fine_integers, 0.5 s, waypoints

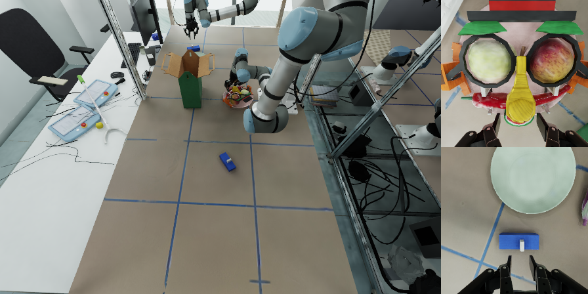R 690 -686 112, 2 -5 -100, 93 36 0, 37. L 333 -62 66, 16 -19 -97, 78 63 0, 70. Camera 388 1115 996, 1 -56 -83, -100 -3 1
68953,-68602,11183,17523,25607,-457,3724,33295,-6166,6589,12560,26310,-1495,6987

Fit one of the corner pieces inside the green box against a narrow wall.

68946,-68614,11173,17515,25611,-468,3656,31186,-2094,16406,8874,27010,-4245,6285
